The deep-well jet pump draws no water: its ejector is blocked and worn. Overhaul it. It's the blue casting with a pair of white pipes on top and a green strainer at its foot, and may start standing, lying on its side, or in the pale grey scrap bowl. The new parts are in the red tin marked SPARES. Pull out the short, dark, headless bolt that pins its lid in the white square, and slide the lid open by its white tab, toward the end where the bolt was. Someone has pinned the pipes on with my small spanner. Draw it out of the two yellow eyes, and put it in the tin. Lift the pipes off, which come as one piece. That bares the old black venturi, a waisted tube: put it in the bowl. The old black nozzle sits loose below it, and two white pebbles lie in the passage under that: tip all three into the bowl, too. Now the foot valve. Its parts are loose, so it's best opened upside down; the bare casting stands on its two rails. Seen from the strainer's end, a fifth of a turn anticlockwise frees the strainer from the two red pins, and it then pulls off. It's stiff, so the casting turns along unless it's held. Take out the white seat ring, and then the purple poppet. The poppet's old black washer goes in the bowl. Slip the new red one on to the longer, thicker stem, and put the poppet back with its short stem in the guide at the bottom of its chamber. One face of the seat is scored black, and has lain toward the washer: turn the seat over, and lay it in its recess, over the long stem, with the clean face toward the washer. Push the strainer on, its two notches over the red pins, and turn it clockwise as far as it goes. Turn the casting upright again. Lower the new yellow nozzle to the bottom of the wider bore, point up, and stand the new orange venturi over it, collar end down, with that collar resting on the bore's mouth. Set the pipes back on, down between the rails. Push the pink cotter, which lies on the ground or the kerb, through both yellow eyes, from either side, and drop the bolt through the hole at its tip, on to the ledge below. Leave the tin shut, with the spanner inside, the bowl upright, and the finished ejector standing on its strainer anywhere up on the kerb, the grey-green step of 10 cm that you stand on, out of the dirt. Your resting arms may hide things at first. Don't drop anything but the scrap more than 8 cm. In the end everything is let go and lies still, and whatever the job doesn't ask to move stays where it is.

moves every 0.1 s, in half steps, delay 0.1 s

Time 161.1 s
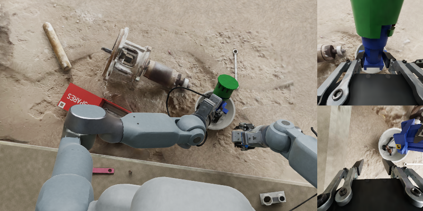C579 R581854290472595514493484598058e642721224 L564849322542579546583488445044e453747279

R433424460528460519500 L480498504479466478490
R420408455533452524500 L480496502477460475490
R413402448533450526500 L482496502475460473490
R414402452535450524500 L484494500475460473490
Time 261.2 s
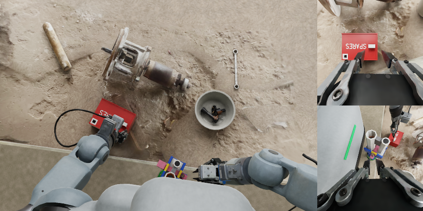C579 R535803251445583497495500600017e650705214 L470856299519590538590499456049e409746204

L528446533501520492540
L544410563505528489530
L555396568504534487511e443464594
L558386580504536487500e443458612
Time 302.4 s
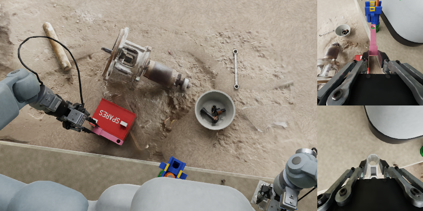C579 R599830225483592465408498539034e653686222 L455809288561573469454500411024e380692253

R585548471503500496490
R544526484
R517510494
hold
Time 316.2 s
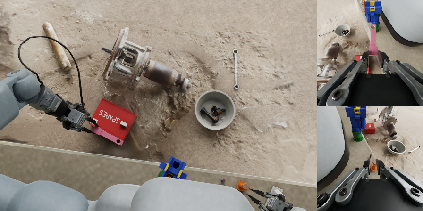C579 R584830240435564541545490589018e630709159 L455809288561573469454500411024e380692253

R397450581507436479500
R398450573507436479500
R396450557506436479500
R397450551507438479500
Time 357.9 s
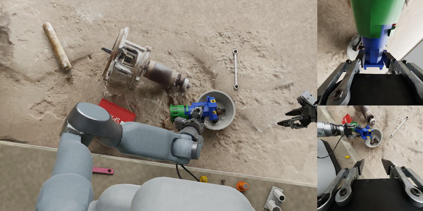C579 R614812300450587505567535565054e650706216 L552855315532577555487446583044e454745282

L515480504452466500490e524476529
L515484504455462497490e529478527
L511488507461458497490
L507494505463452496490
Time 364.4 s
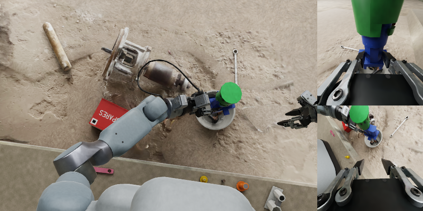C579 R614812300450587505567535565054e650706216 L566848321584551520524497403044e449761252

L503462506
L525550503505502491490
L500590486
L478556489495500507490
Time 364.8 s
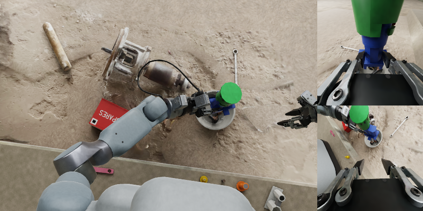C579 R614812300450587505567535565054e650706216 L567849321585550520524498403044e449761252

L494504503
L504494503
L504496500
L504498498
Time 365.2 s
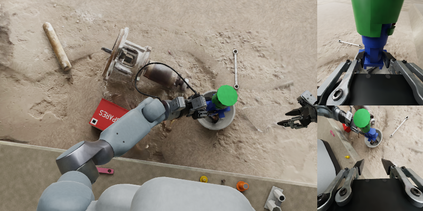C579 R614812300450587505567535565054e650706215 L565853321583552519524497403044e450761252

L504498498
L504498498
L502498498
L502498498
R483488506512488501500 L502470498
R463478513524478501500 L502442498
R440464517536468502500 L489426479489498491490
R426456519544462501500 L477428457474498483490
R418452520547458502500 L456454435463498480490
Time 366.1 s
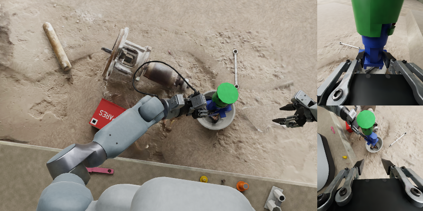C579 R606807303449585514555520581054e651703213 L563843318585550517525489404044e443761249

R416454518545458503500 L447470430457496479490
R420454518545460503500 L443478426455494479490
R419452516547458502500 L443478426455494479490
R421454510546458500500 L441472429457496477490
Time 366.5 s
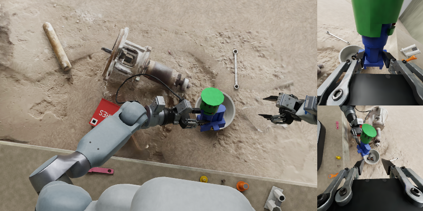C579 R591798308442577525528490595054e651700210 L553836304591540506524457413044e433760241

R418454504547460502500 L441466433457496475490
R417452498547460502500 L438456439457496475490
R418454492545460503500 L439446443456496473490
R418452486545460503500 L438430453460496471490
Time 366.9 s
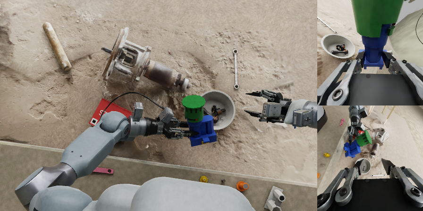C579 R575788310433567532501457590054e652699208 L541828292597523498516428432044e425758233

R417454482545460503500 L439420461464496470490
R416452474547458502500e497514492 L442410473468498470490
R414452470547458502500 L445404481472498469490
R413452462545460503500 L446402488474496471490
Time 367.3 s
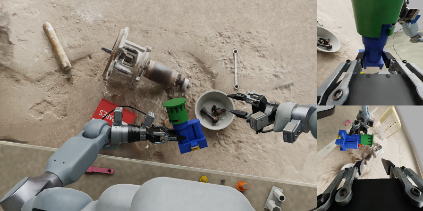C579 R560779306423556532477430567054e651701207 L530812285600501498500412453044e417754226

R412452456545460503500 L446402486474496471490
R414450452545460503500 L448400486476498469490
R413450450545460505500 L450400486476498469490
R413450450547458504500 L448402486474498471490
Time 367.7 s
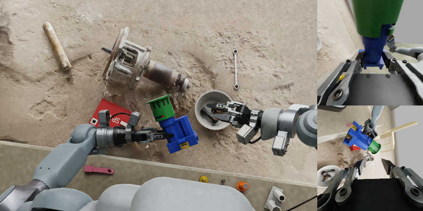C579 R543770298415546525462413531054e650704207 L519792284598480503481407470044e410750221

R413450448547458504500 L448400484474498471490e451458482
R426456459539466503500 L452410486478498472490e450458490
R439462465531472502500e496510521 L462422483481500476490
R466478482516486502500e500498518 L480458484488502487490
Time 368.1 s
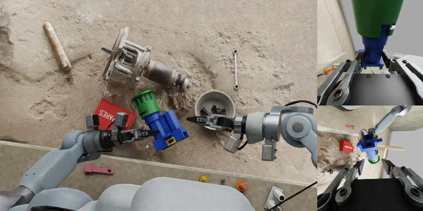C579 R528762289409538514460408494054e649709208 L509773283592462510464408484044e403743217

R487490494504496501500 L493484489496502497490
L498496496
L498496498
L498496498
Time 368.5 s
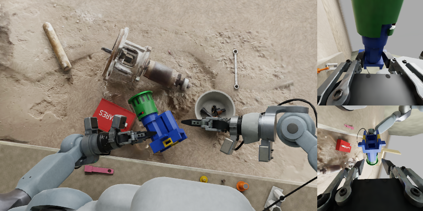C579 R525760288408537512461409488054e649709210 L508770281591460511461409488044e401741216

L498496498
L498496498
L496496499
L496496499
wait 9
R474510501502502500500
R450520504502504502500
R432524502
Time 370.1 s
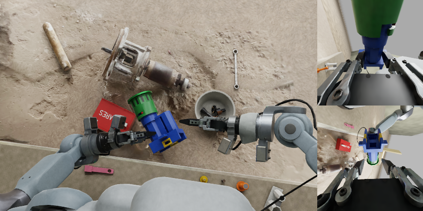C579 R522761288408537514461409488054e648711212 L508769281591459511461409488044e401741216

R430528507
R447524509e482532536
R465516508e492512533
R483510506
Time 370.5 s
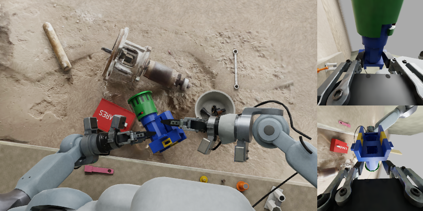C579 R511765289408536514462408488054e644720217 L508769281591459511461409488044e401741216

R490506503
R499504504
R500504504
R500504504502502500460
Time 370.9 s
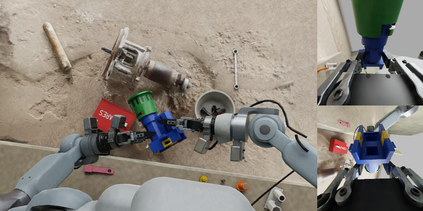C579 R508767289408536514462408488054e643721219 L508769281591459511461409488044e401741216

R500502504502502500460
R500502500500500500460e503494506
R500500500500500500467e503494506
R500500500500500500467
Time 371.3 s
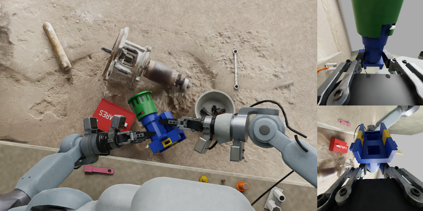C579 R508767290408536515462408487034e643720219 L507769281591459511460409488044e401741216

R500500500500500500467
hold
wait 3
L502502500500500500522
L502502500500500500522
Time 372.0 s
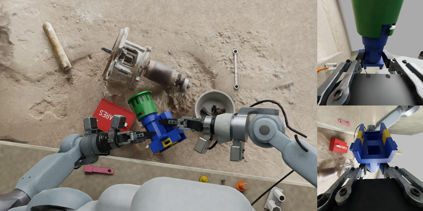C579 R508767290408536515462409487034e643720220 L507769281591459511460409488044e401741216

L500502500500500500520
R496494502 L500506500500500500506
R496494502 L500506498
R498494502 L502510498
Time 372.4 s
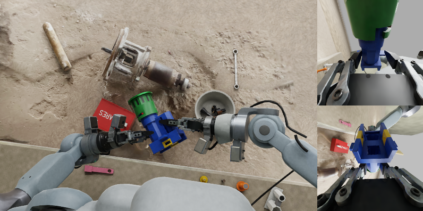C579 R509768289408537514461409488034e644719219 L507768282590458511459410487065e401741216

R498496502 L501510496
R527482505 L481518494
R554470510 L463528492
R581470516496502497490 L451538492
R587476518487502496490 L448538490e475478525
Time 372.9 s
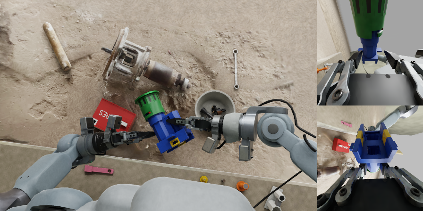C579 R516765290408537514461409489034e646715218 L503770281590457511458410487065e400740217

R563516521474504487490 L469528494e477478529
R530550518463506480490e497494545 L491522493
R507568509459502479490e488510564 L501512494
R501572508459502477490 L500510496
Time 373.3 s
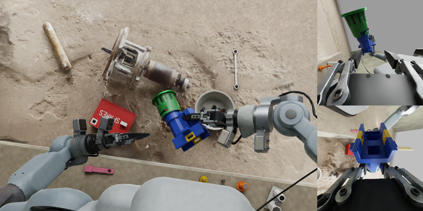C579 R526769292412547509453412506034e648709219 L497773281590457511459410487065e397738220

R499574508459502477490 L500510496e490490515
R499574504459502479490 L500510496e488488518
R497578494459500477490 L501510494
R498580486459498477490 L501510494
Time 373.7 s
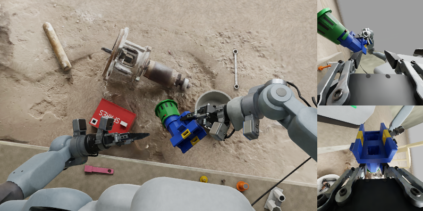C579 R526786291422562490439429535034e643715235 L497773281590457511459410487065e396737222

R497580472459496477490 L501510496
R497582462459494475490 L501510496
R495580444459490477490 L501510496e493492511
R492576434461488479490 L501510496e492490513
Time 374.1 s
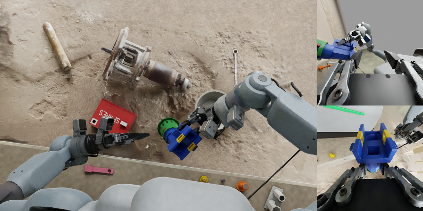C579 R525802284435568467427454550034e634720248 L497773281590457511459410487065e396737223

R493576428465488480490 L501510494
R493574426465486480490 L500510496
R494574422463486480490 L500510496
R493574422463486480490 L500510496
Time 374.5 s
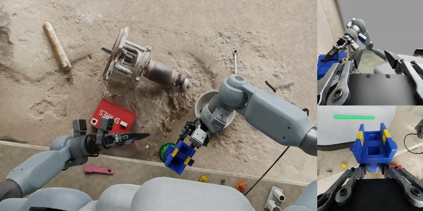C579 R523817269449565445417478551034e622728258 L497773280590457511459410487065e395736225

R495568430470488482490 L500510496
R496560438472490483490 L500510496
R500534466483496490490e459508525 L500506496
R501514490496500497490e486492518 L500504498e495494507
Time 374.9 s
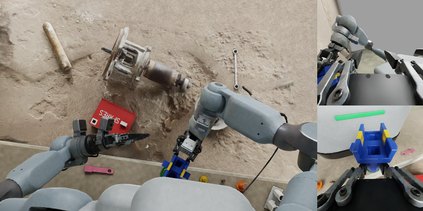C579 R521829256460557428412498547034e609735263 L497774280590458511459410487065e395736225

R507502505 Le495494507
hold
hold
hold
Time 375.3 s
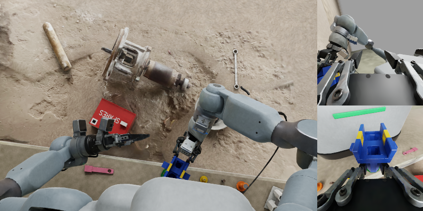C579 R522830256461557428412499547034e608734265 L497774280590458511460409488065e395735226

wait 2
R502504498498498500490
R502510498
R500516500
R500514500e486490518
R500514500498500500490e485488522
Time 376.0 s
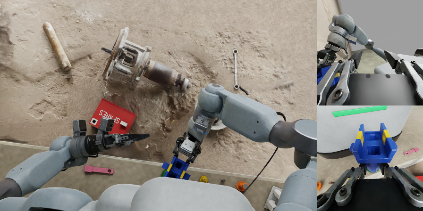C579 R522831255461557427412499547034e606735265 L497774280590458511460409488065e395735226

R504514501
R504516501498498500490
R500512500
R498512500
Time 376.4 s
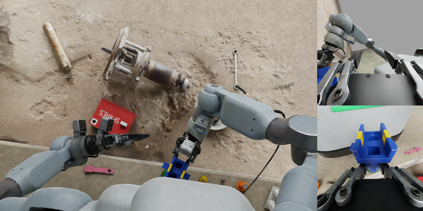C579 R522834255462556426411499545034e604734268 L497774280590458511460409488065e395735226

R500510500e493494509
R500510500e493492511
R502510502
R504512501
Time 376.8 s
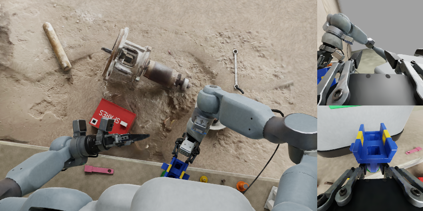C579 R522835255462555426411499545034e602734269 L497774280590458511460409488065e395735226

R502512500
R500500500
R500500500500500500490
hold
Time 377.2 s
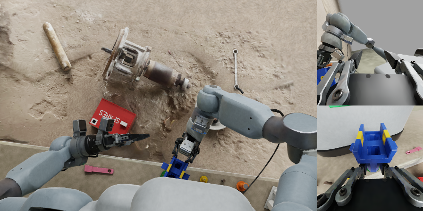C579 R521836255462555426411499545034e602734269 L497774280590458511460409488065e395735226

hold
hold
R500502500500500500522
R500502500500500500522
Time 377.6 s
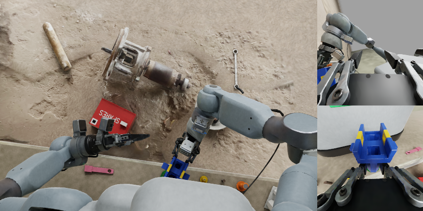C579 R522836255462555426411499545034e602734269 L497774280590458511460409488065e395735226

R500502500500500500520
R502502502500500500507
R504502501
R504504501
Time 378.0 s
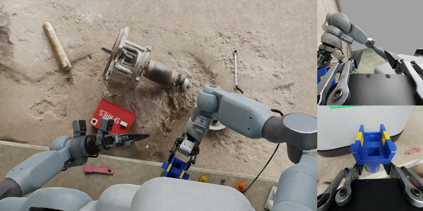C579 R521835255461554425411498545054e602734270 L497774280590458511460409488065e395735226

R504504500
R504504500
R512492517
R520478534
R528472551
R531470555
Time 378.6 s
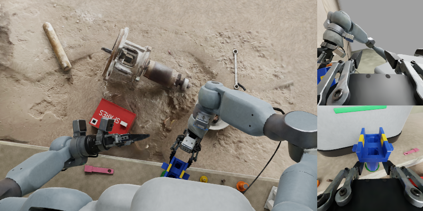C579 R523832259461554425411498545054e602732271 L497774280590458511460409488065e395735226

R535468556504500498476
R538464560503500496476e511456527
R562498517525496487482e561442505
R589534471546492478494
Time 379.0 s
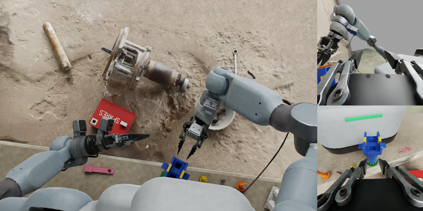C579 R530826269463558428411498545034e606725273 L497774280590458511460409488065e395735226

R592538426548488478500
R575534420548486480500
R558526430538488485500
R545520440529490488500
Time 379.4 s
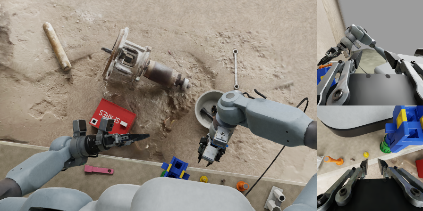C579 R548835260479585451408499538031e625716264 L497774280590458511460409488065e395735226

R522512467515494494500
R504500479e510504485
Re503506492
hold
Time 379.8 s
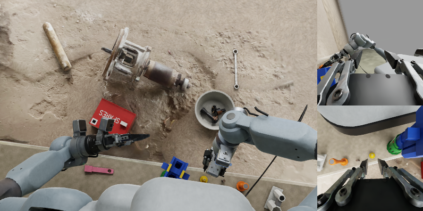C579 R552837254484590459406499535031e630715259 L497774280590458511460409488065e395735226

R504502501
R504502501
R504504501
R504504501
R504502501
R504502503
R504502503
R504502503
R504502503
R504502503
R504502501
R504502501
hold
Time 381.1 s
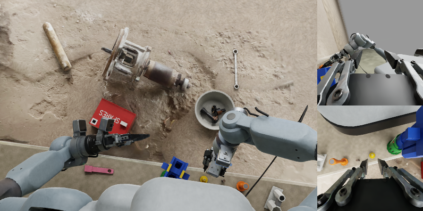C579 R552837254484590459406499535030e630715258 L497774280590458511460409488065e395735226

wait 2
R497526490
R492548481
R490564467
R490568467
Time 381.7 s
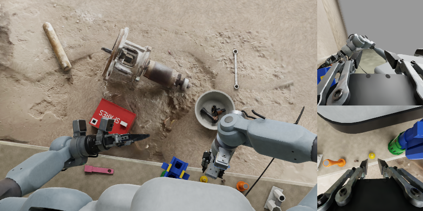C579 R551843252484590459406499535030e629718258 L497774280590458511460409488065e395735226

R493552473
R496536480
R499520490
R499510492
